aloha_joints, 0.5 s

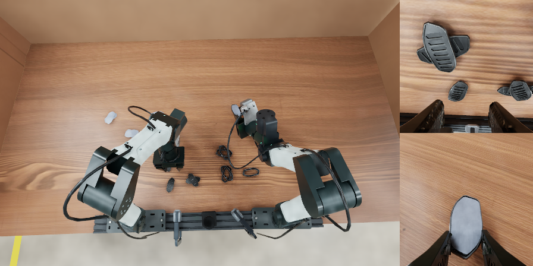R joints 14 96 28 34 -10 -7, 375 -129 51, 75 38 -55, 44 -90 -2, 30. L joints -27 101 58 -67 11 -25, 175 127 55, -36 0 -93, 1 -100 0, 35. Camera 19 0 903, 32 3 -95, -2 -100 -4
[-0.476, 1.755, 1.015, -1.165, 0.195, -0.431, 0.37, 0.252, 1.683, 0.490, 0.586, -0.180, -0.130, 0.32]

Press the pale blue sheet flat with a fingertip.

[-0.547, 1.667, 0.843, -1.112, 0.178, -0.369, 0.38, -0.180, 1.736, 0.641, 0.538, -0.347, -0.256, 0.26]
